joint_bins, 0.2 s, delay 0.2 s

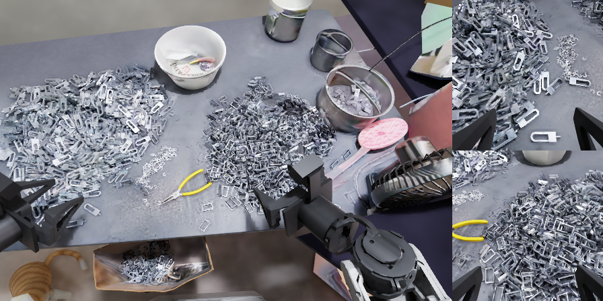R joints 24 -21 2 123 -8 -37 22, 444 -168 110, 71 46 -53, 52 -85 -3, 84. L joints -27 25 4 -122 9 34 27, 433 235 99, 71 -43 -56, -52 -85 0, 71. Camera 302 -55 559, 42 -4 -91, -3 -100 3

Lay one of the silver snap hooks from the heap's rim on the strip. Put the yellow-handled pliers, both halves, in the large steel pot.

113 114 142 121 129 126 146 231 137 147 120 134 127 125 146 171
